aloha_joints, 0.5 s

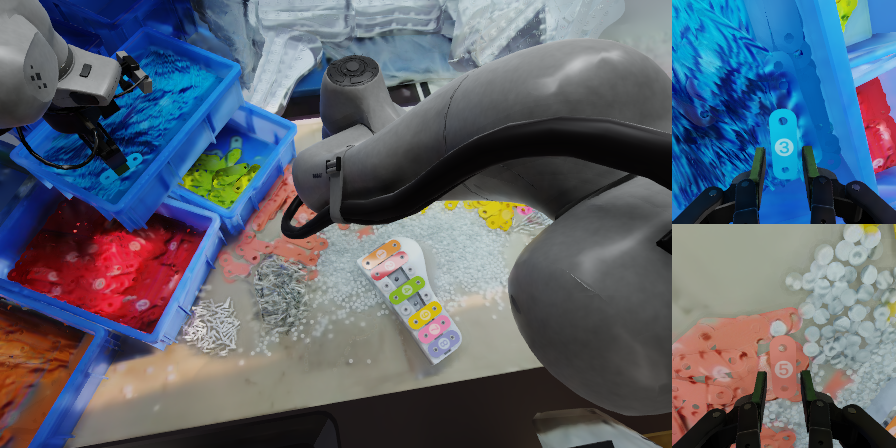R joints 23 31 -3 -114 2 144 63, 570 -93 37, 0 -1 -100, -66 -75 1, 35. L joints 0 18 -1 -108 0 126 57, 622 299 191, 1 0 -100, -82 -57 0, 36. Camera 154 -2 790, 44 -7 -90, -16 -99 0
[0.008, 0.309, -0.018, -1.892, 0.003, 2.206, 0.988, 0.40, 0.399, 0.540, -0.045, -1.988, 0.030, 2.521, 1.096, 0.38]

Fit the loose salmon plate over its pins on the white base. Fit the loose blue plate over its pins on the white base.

[0.006, 0.330, -0.018, -1.892, 0.005, 2.223, 0.985, 0.39, 0.394, 0.564, -0.042, -1.990, 0.031, 2.550, 1.089, 0.39]
